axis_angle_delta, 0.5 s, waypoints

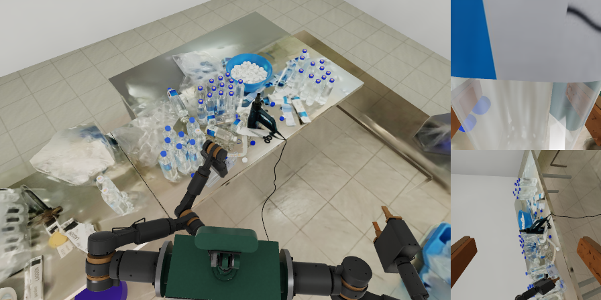R 184 -494 440, 94 0 -34, -34 -2 -94, 72. L 505 66 91, 12 -13 -98, -71 -71 1, 59. Camera -124 -2 1275, 54 3 -84, 6 -100 1

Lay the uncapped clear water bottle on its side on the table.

right position: 0.0 0.0 0.0
left position: 0.2 0.6 -3.8; rotation: 0.75 0.64 -0.13 14.8; gripper: 5.2
